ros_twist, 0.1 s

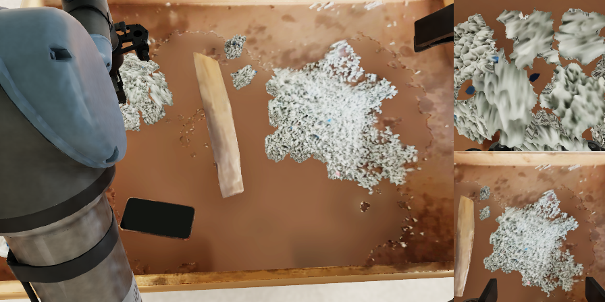R 380 -307 433, 49 0 -87, 1 -100 1, 88. L 623 210 28, 0 1 -100, -95 -31 0, 51. Camera 67 6 767, 46 -6 -89, -7 -100 3

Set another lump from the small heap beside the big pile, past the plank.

right_twist: {linear: {x: 0.000, y: 0.000, z: 0.000}, angular: {x: 0.00, y: 0.00, z: 0.00}}
right_gripper: {position: 0.088}
left_twist: {linear: {x: -0.011, y: 0.002, z: 0.068}, angular: {x: 0.00, y: 0.00, z: 0.00}}
left_gripper: {position: 0.011}
